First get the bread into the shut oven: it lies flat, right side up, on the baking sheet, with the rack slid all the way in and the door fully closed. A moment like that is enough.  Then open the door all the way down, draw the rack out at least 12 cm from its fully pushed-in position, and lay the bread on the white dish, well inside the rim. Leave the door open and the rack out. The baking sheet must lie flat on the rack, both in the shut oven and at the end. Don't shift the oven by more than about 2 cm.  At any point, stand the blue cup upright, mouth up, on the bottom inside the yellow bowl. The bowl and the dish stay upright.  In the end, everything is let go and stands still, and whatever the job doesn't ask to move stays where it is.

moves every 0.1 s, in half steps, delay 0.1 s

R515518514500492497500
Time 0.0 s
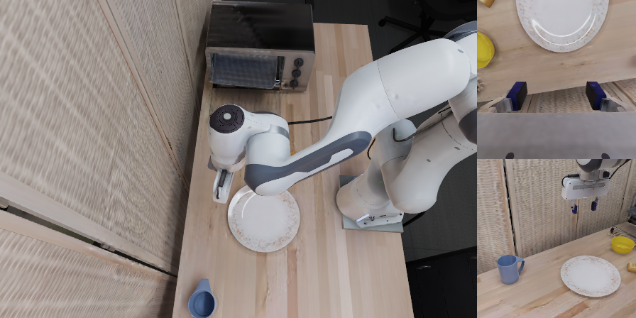C565 R498707330498600498523502597079e607601332

R530536530501486494500
R542552544500478493500
R547560555500476493500
R547562557501474494500
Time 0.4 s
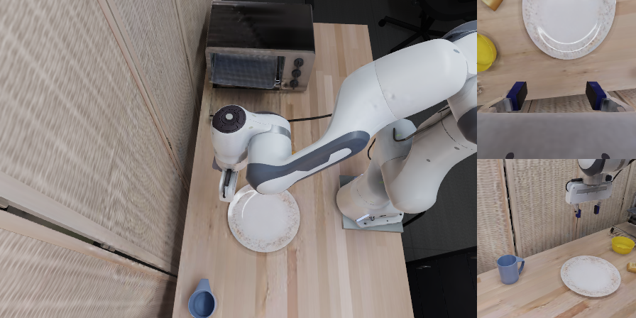C565 R503712334503600498515502599079e606601332

R548562556502474493500
R548562556502472493500
R547560555504472495500
R547560555504472495500
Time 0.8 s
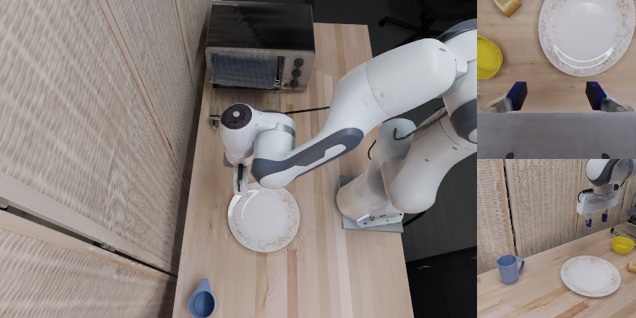C565 R511722342508600498502502600079e605601333

R550560555504472495500
R552560554502472493500
R552560554502470493500
R553558553502470493500
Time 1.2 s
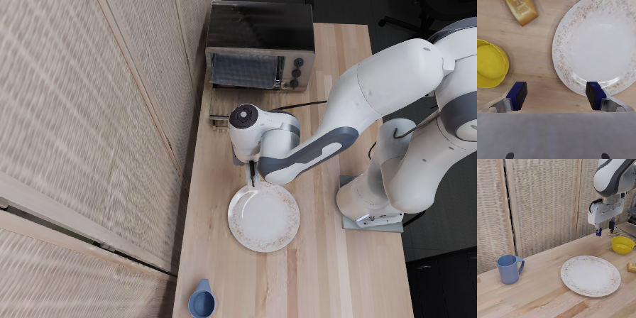C565 R518731349512599500489501599079e602601335

R553558553502470493500
R557558550504472495500
R558558549504474495500
R561558547504474495500
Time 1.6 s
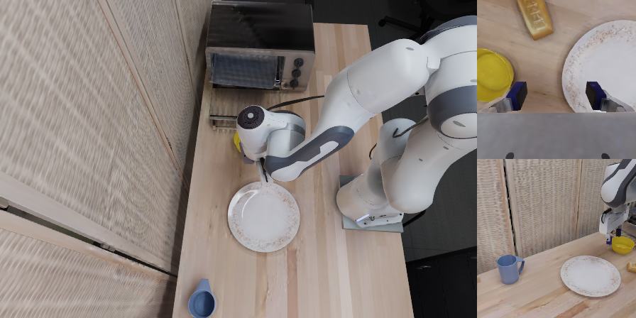C565 R526738355516599502477501597079e599602336

R563556546504474495500
R565556544504472495500
R566554543504472495500
R564552540504474495500
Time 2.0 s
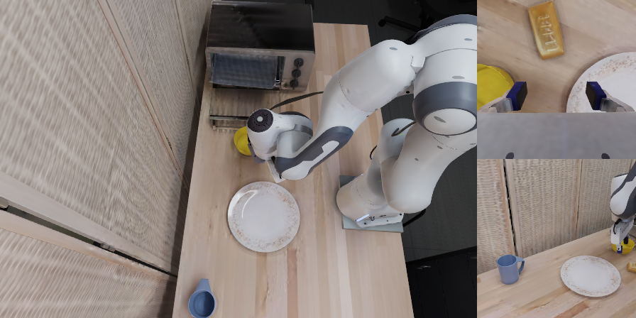C565 R536747362520598507464501593079e595603338

R556546536504476495500
R547538530503480498500
R530524520502486499500
R526520516500488500500
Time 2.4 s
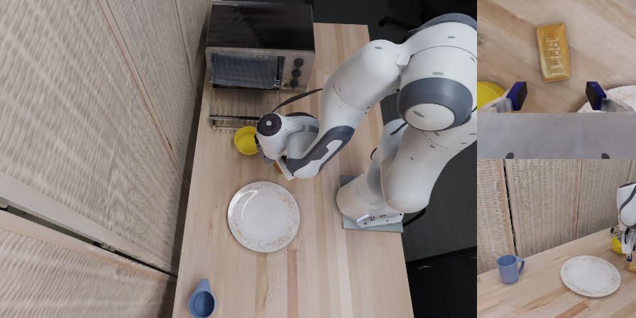C565 R543754366522597511455500589079e591604340

R522516514500488500500
R523516515500488500500
R523516515500490500500
R521516515500490500500
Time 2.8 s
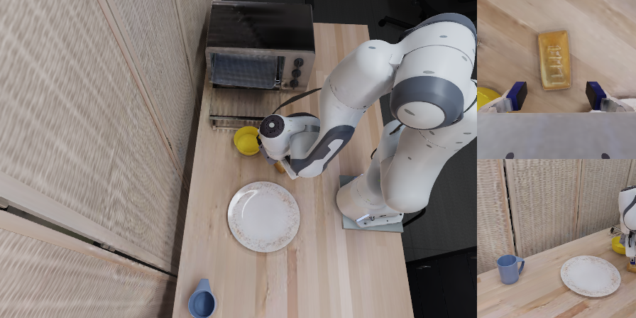C565 R546756368523597512451500587079e590604341

R519514513501492502500
R519514513501492502500
R520512510501494502500
R515510507
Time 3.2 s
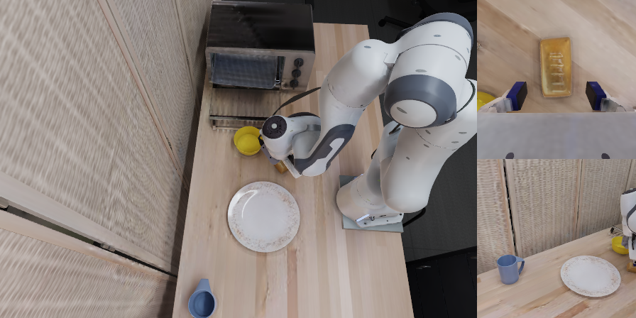C565 R548757369523596514448500586079e588605342

R510506503
R506504501
R504502502
R504502502
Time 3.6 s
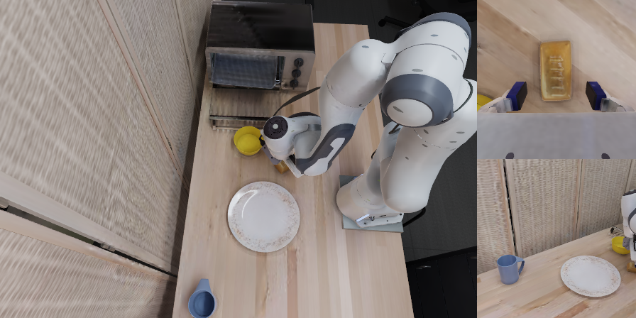C565 R549758370523596514447501585079e588605342

R504502502
R506502501
R506502501
hold
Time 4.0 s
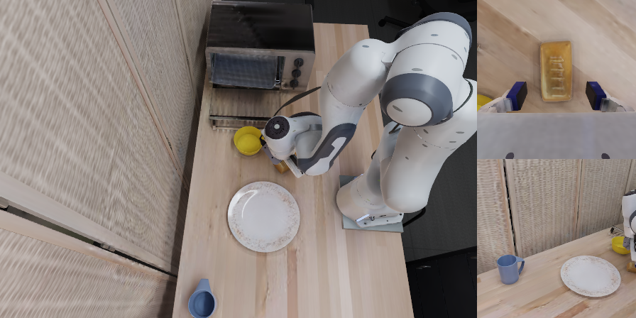C565 R549758370522596514447500585079e588605342

hold
hold
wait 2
R498516501
R498528501
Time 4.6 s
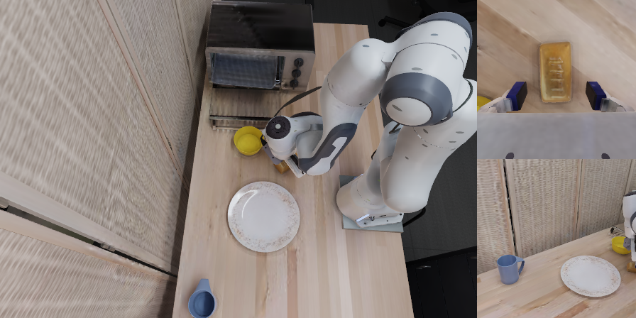C565 R550758370522597514447499585079e587605343

R500534503
R498538504499502498500
R498536507
R493530510
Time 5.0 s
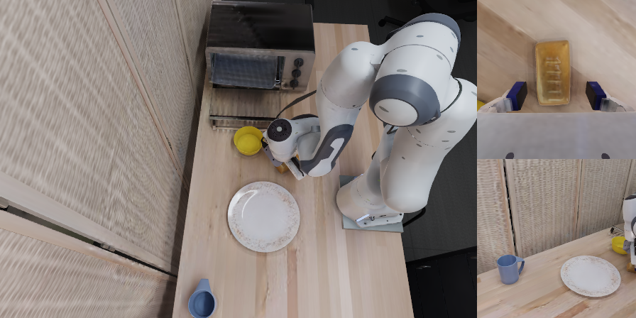C565 R550763369521597513448500585079e582607344

R491526511
R488524511
R490522510
R490522510
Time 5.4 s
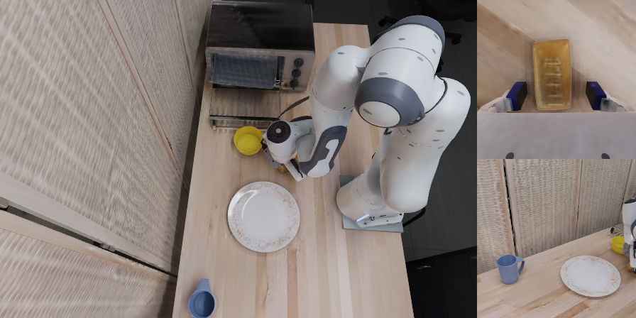C565 R550766369522597513448500586079e578609345

R491516509
R491512509
R490506507
R490504507
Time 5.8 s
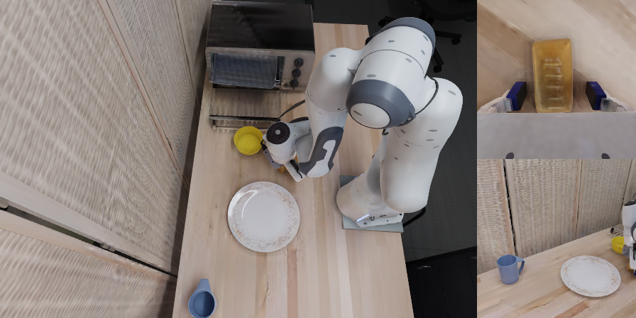C565 R550768369522597512448501586079e575611345

R490502507
R490502507
R492502506
R495502504
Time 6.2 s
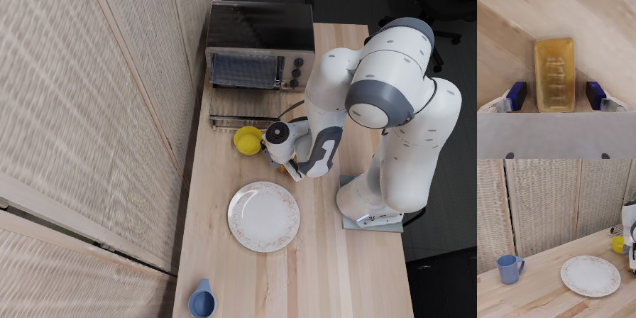C565 R549768370522597513448500586079e575611345

hold
hold
hold
hold
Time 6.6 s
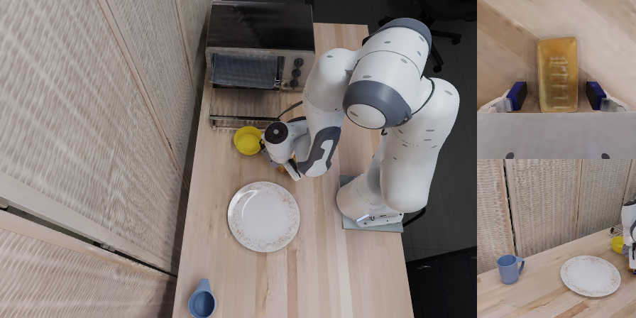C565 R549768371522597513448500586079e574611345

hold
hold
hold
hold
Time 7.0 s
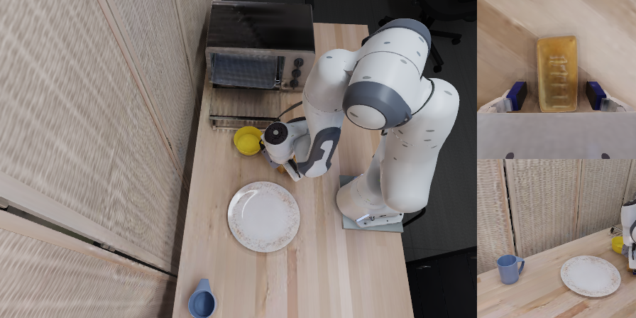C565 R549768370522597513448500585079e574611345

hold
R502498499500502500460
R502498499500502500460
R502498499500500500467
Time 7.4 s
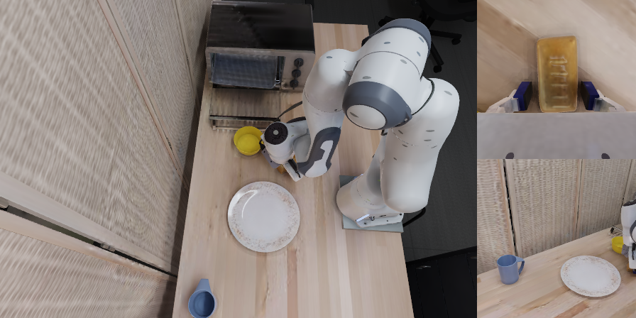C565 R549768370522597513448500586048e574611345

R502498499500500500484
R502498499500500500486
R500498500500500500486
R500498500500500500486
R500460500500496500490
R500420500500490500490
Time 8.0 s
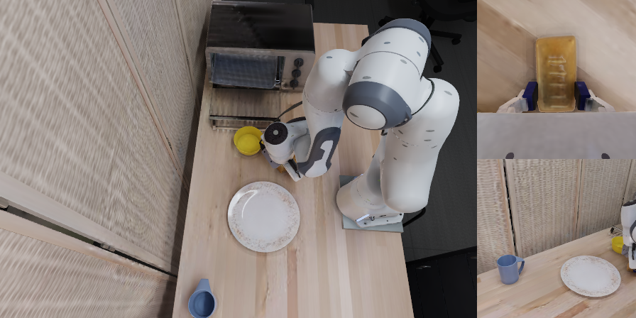C565 R549768370522597514448500586047e575611345

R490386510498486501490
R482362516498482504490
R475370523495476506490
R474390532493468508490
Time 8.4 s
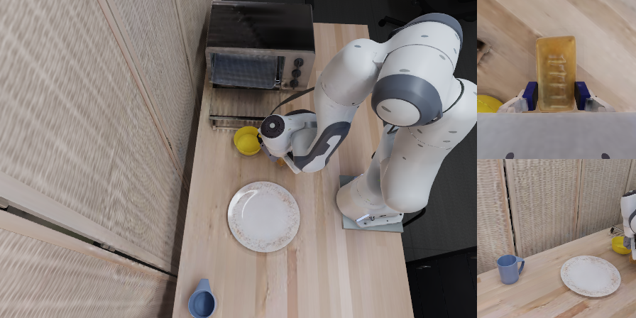C565 R546754375523595518441499581034e588605343

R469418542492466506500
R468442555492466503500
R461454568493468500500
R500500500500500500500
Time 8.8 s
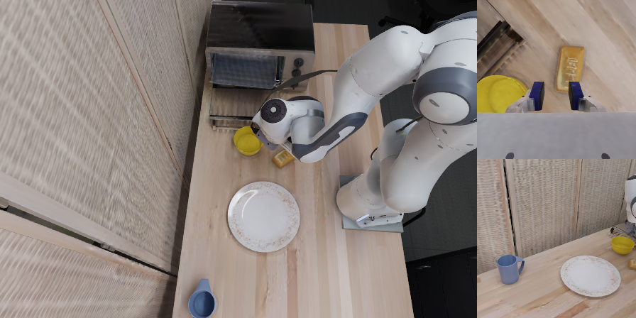C565 R541743382518596521427498569032e600602341

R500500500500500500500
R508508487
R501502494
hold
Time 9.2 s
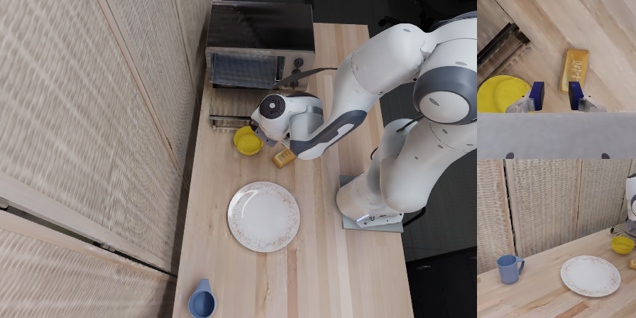C565 R541743382518596521428499570032e600602341

hold
R507522490498504501515
R515542479498512501515
R514542482498512501508
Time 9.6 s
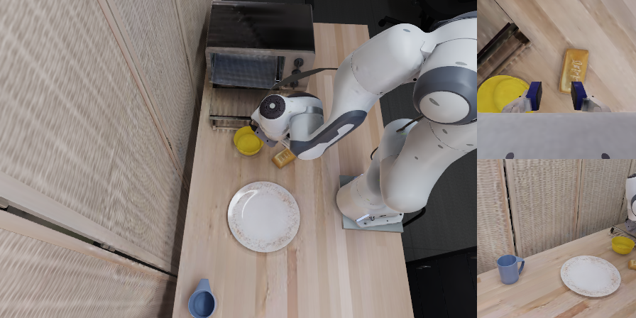C565 R542744382519596521429499570043e600602341

R513552481497512502517
R511554482497512502517
R513554483497514502508
R509542489498510501500
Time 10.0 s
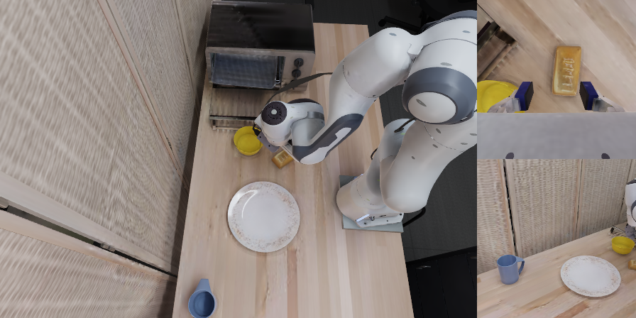C565 R545749379520596518434499575063e596603342

R507536490498508501516
R503532490498508504516
R503530490498508504508
R503528490498508504500
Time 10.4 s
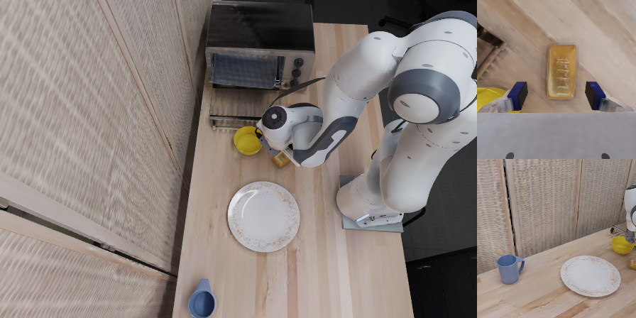C565 R546754377521596517438500578078e591604343

R505528489498506504500
R505528489498506504500
R505528489497506502500
R503524490
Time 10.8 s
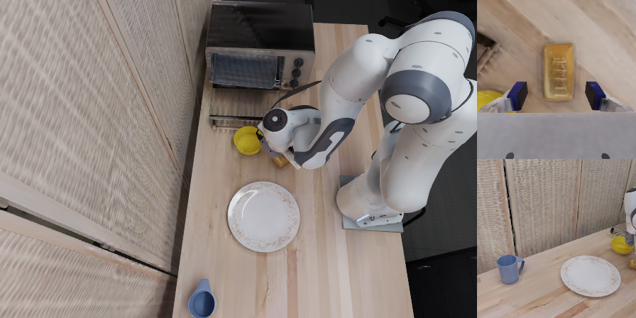C565 R547757376522596516440500580078e588605343

R501518494
R498514494
R496510495
R495510496
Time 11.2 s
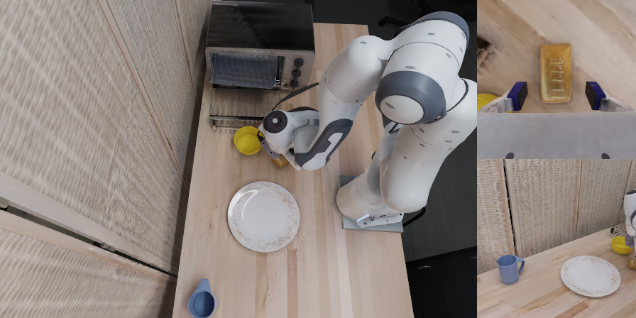C565 R548758376522596516441501580078e586606344

R495510496
R498510497
R500508500
R501504502
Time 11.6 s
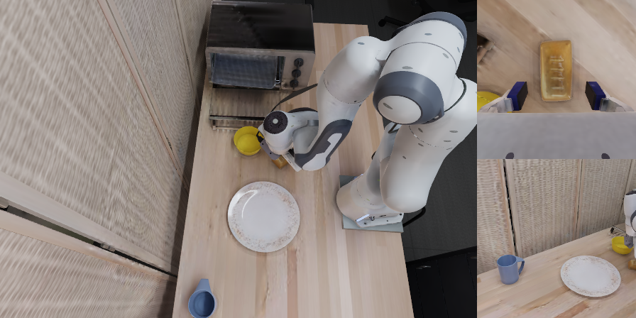C565 R547759375521597515441500581078e586606344

hold
hold
hold
hold
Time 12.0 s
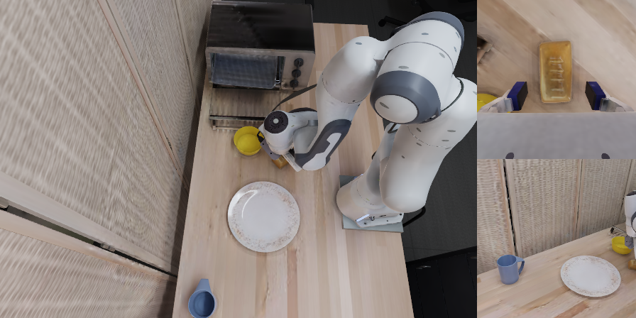C565 R548759375521597515441500581078e585606344

hold
hold
hold
hold
hold
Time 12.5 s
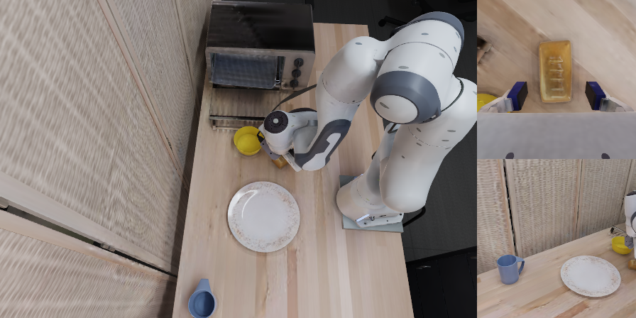C565 R547759375521597514442500581078e584607345

R498514501
R497526500
R498534501
R501540502
R500542503
R499538506
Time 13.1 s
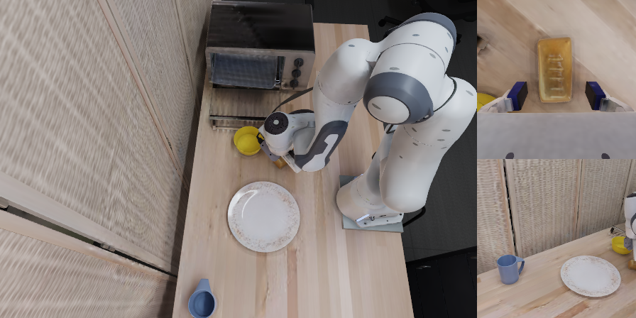C565 R547762375520597513441501581078e581608345

R499536506
R499532506
R499530506
R500528503
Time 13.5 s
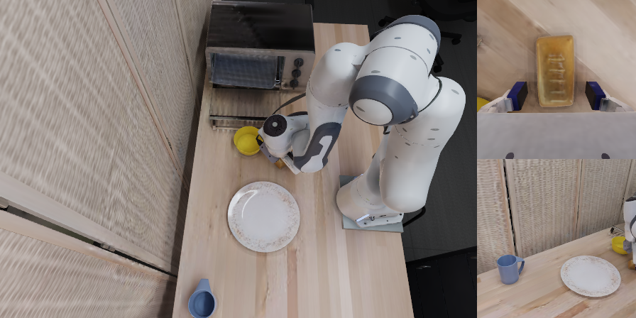C565 R547766375520597513441501581078e576610346

R500522503
R500518503
R500512503
R501510502
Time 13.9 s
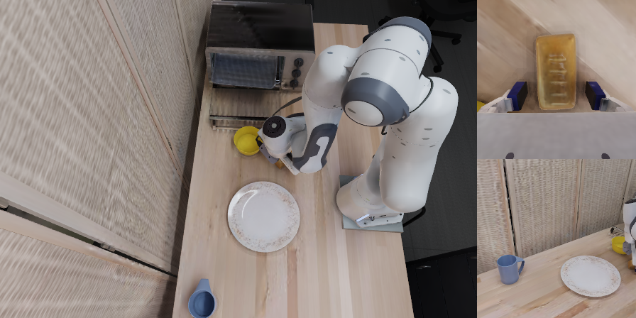C565 R547768375521597513442502581078e574612347

R501508502
R501508502
R501508502
R502506503
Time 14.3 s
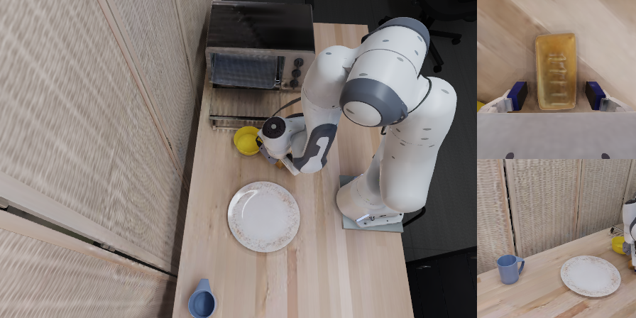C565 R547768375521597514442501581078e573612347

R502504503
hold
hold
hold
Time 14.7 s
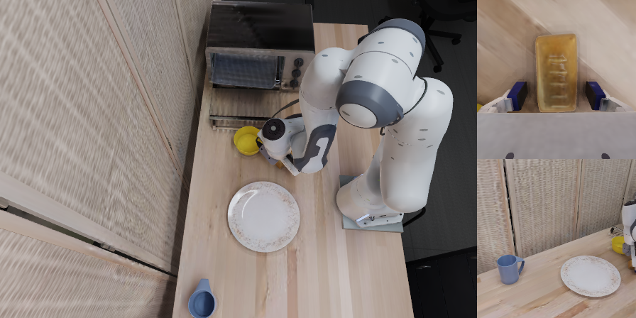C565 R547769375521597515441501581078e572613347

hold
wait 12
R500498500501502502460
R500498500501502502460
R500498500500502500468
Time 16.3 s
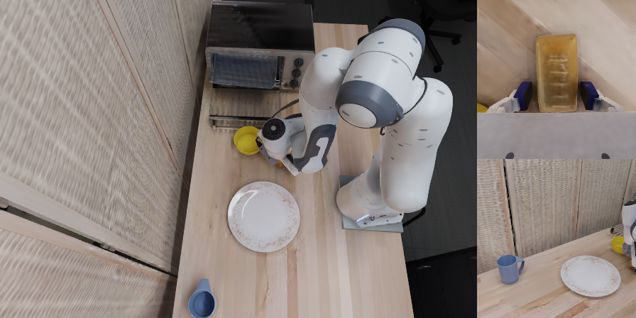C565 R547769375521597515442500581048e572613347

R502498499500500500484
R502498499500500500485
R502498499500500500485
R502498499500500500485
R502458499500496500490
R502418499500490500490
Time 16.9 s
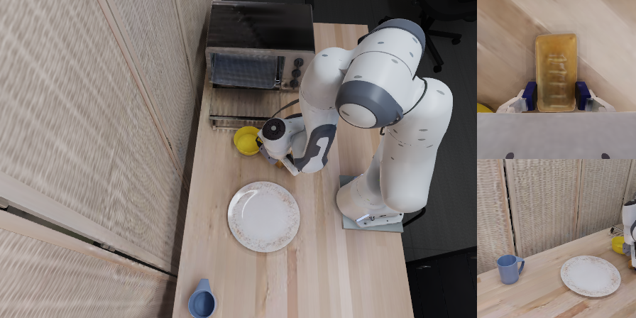C565 R547769376520597515442500581047e575611346

R494386509500486500490
R490362517498482501490
R481372529497476500490
R477394539496468501490
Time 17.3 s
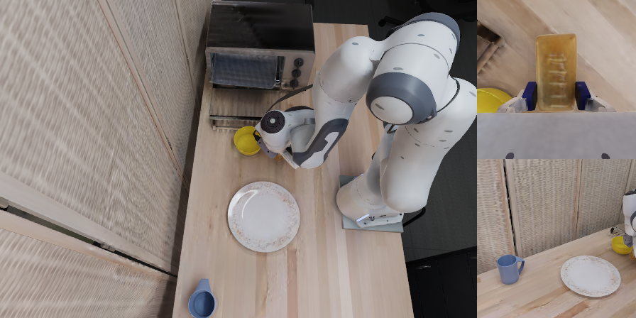C565 R543754379519596519435498576047e587606344

R471422551494466499490
R466446565493466498490
R458458575495468496490
R451464583496470495490
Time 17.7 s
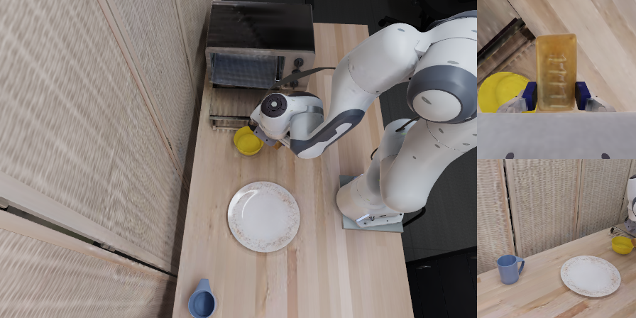C565 R539744385514597521423498564047e599602342

R448466585498470494490
R446468586498470494490
R445472587498468494490
R443476588497468492490
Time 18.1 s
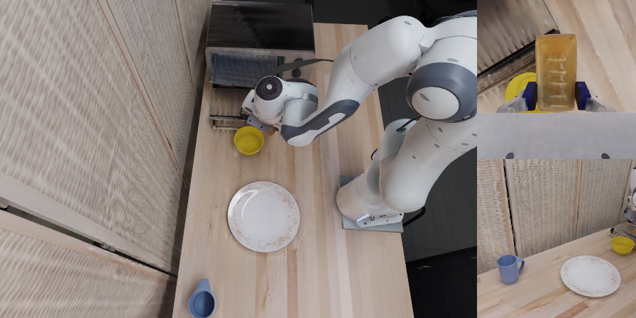C565 R531735397509597524413497548047e599602343

R443480588497468492490
R442482590497470492490
R440482588497470492490
R440482588497470492490
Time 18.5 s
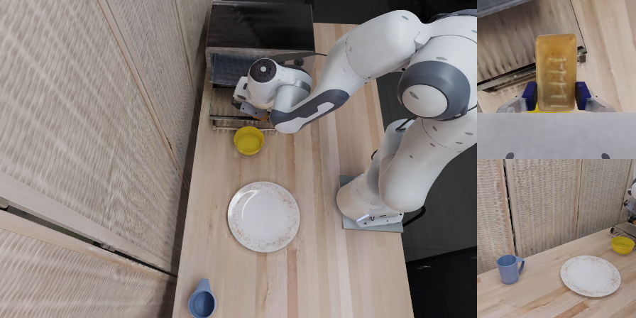C565 R524730408506597525406497533047e596603344

R439482589497468492490
R439484589497466492490
R436490589497464492490
R435498587497464492490
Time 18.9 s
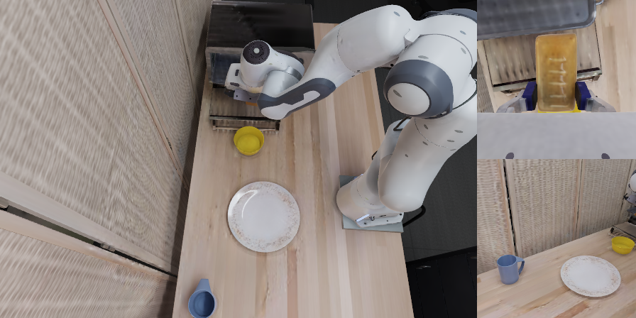C565 R517724420502596527401497517047e591605346

R446528582495472494490
R458556578495480494490
R470566584496488495490
R477566594496492498490
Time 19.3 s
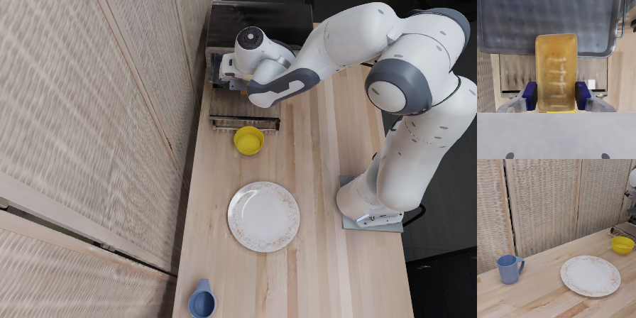C565 R513724429501596527400499506047e585607350

R478554603496496498490
R479544604
R479534580
R478534568
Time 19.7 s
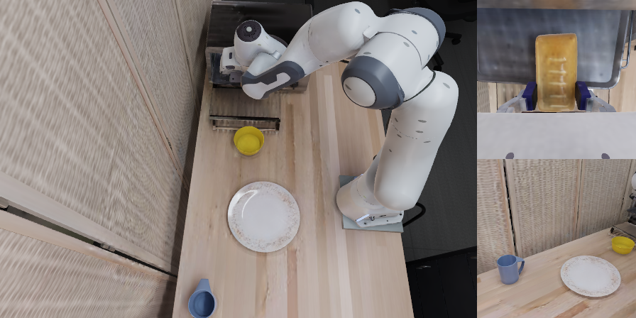C565 R513729444502596528400501504047e578612356

R478536558494498502490
R480536554493498500490
R481534546493498500490
R484538539493498500490
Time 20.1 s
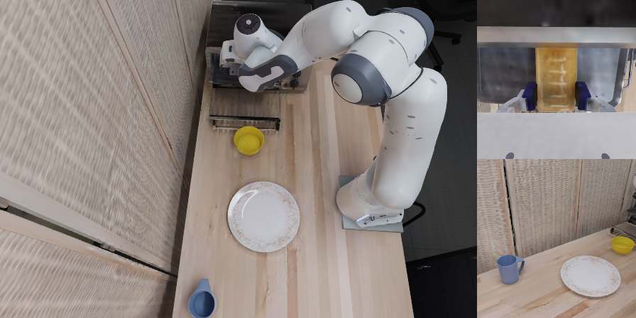C565 R513730451501596528400500504047e575615360

R482542530493498500490
R483544525493498500490
R482544523493498500490
R483540520493498500490
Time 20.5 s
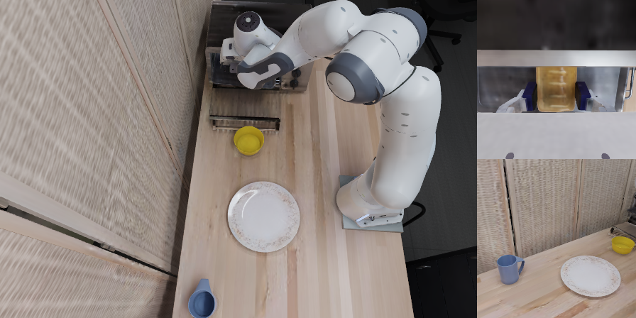C565 R513732454502596528400501504047e573617362

R483542517493498500490
R483544517494498502490
R483542515494498502490
R484538512494498502490
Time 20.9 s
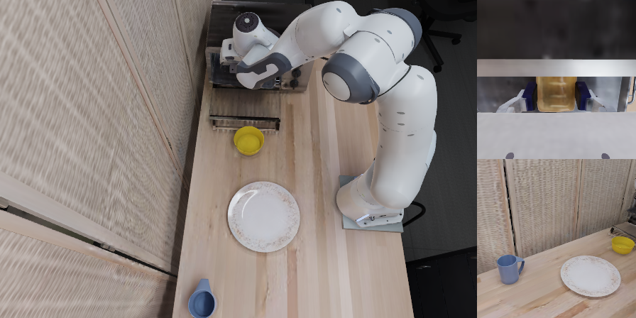C565 R513734455503596528400502504047e572619363

R484534512492496503490
R483532510492496503490
R484530509494498505490
R484528509495498504490
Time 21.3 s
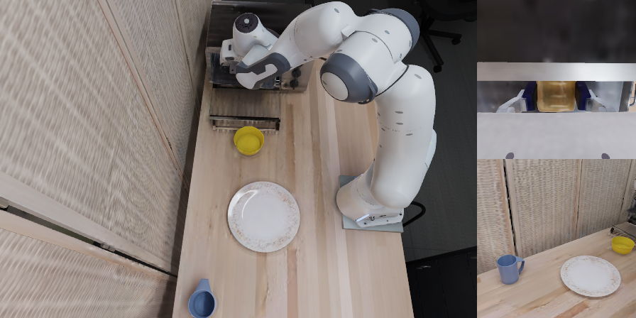C565 R512735456502596527400501504047e571620364

R487526509
R489520508
R494512505
R497502502
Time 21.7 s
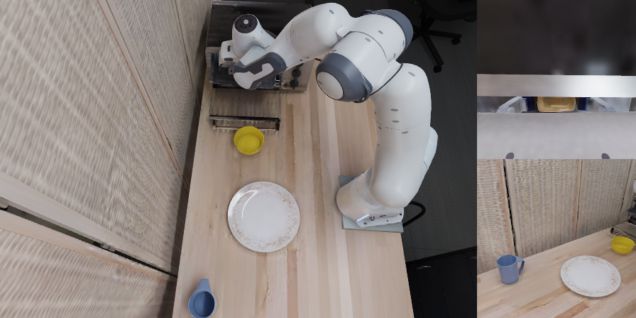C565 R511738457501597526400500503047e570622366

R500498497
R501498494
R504498495
R504498495
R504498495
R504498495
R504498495
R504498495
R504498495
R504498495
R504498495
R504498495
R504498495
R504498495
R502498496
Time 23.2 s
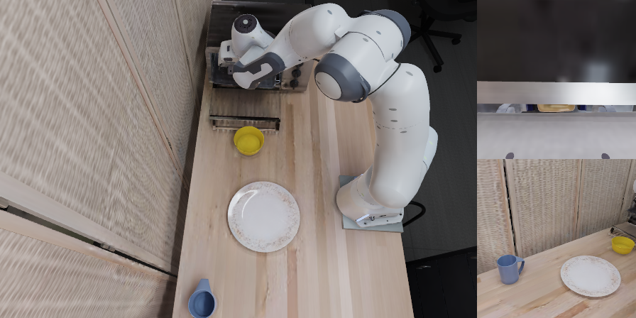C565 R510739457501597526400500503047e570622367

R502498496
R500498497500500500533
R499498498500500500533
R498496501500500500523
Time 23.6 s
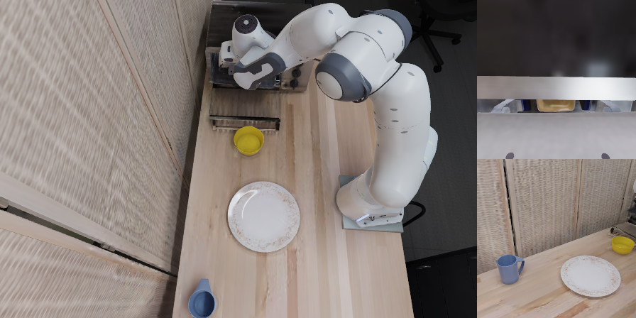C565 R511739456501597525400500503075e570622366

R497494502
R498494504
R498496504
R498498504
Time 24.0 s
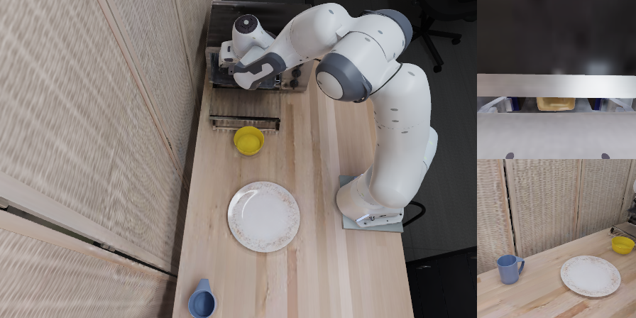C565 R511738456501597525400500503078e570622366

R498482487
R498466470
R498468440494500499500
R504474413489502498500
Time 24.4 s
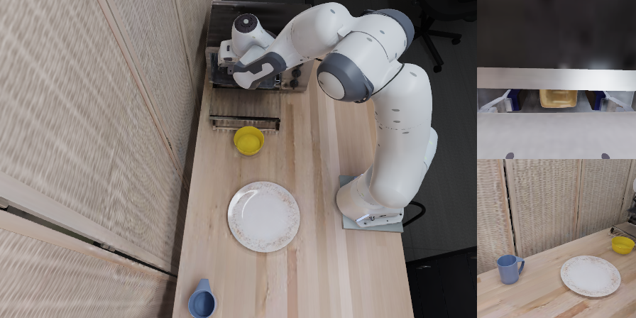C565 R510737455500597525400499502078e571620365

R506484396486502498500
R507492391484504499500
R512502395483504500500
R515508402480504500500
